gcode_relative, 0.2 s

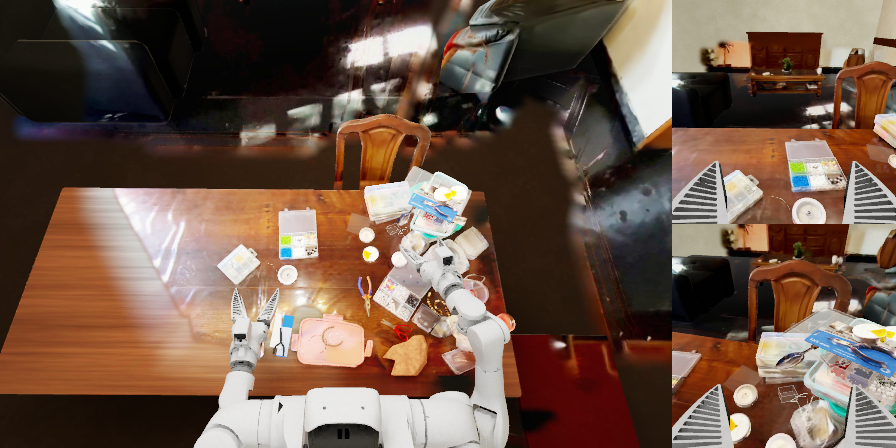R 505 -274 283, 81 19 -55, 22 -98 -1, 119. L 345 256 278, 94 -1 -35, -1 -100 1, 119. Camera 50 21 1415, 42 -1 -91, 0 -100 1

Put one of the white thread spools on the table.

T1 G91 G1 X17.8 Y-7.8 Z0.1 A-0.7 B1.5 C-0.5 S112.7
